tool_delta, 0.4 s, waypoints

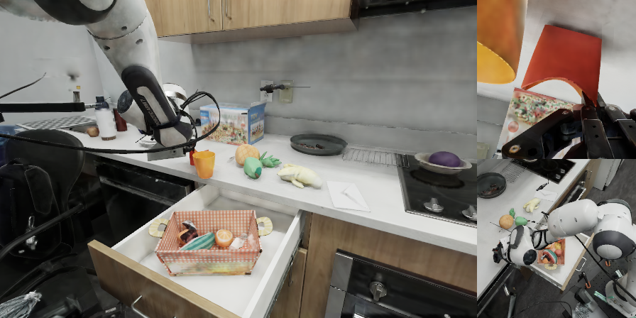R -188 288 865, 31 62 72, -95 20 24, 6. Camera 556, 0 36 93, 100 1 0

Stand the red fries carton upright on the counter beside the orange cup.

R499501504504498500494
